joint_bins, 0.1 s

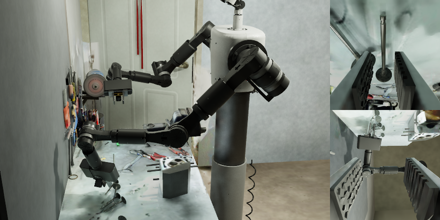R joints -50 69 63 -78 96 80 114, 557 -96 279, -4 92 -40, -100 -3 2, 38. L joints -134 -90 107 -46 -41 96 -78, 614 300 44, -22 -44 -87, 90 -44 -1, 20. Camera 521 1776 909, -10 -93 -34, -99 10 0

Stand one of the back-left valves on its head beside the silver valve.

128 128 128 128 128 128 128 122 128 128 128 130 128 126 129 64
